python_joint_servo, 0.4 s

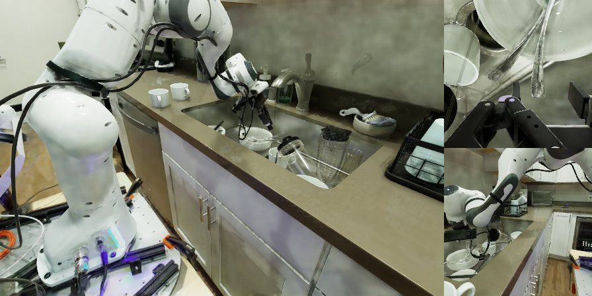R joints 10 40 3 -92 -49 136 99, 743 70 -65, 32 -44 -84, 78 63 -3, 57. Camera -18 -491 345, 55 66 -50, 77 -64 0
arm.servo_j([0.174, 0.702, 0.045, -1.602, -0.862, 2.373, 1.728])
arm.gripper.move(0.057)

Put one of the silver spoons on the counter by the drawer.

arm.servo_j([0.159, 0.766, 0.009, -1.577, -0.900, 2.465, 1.756])
arm.gripper.move(0.046)
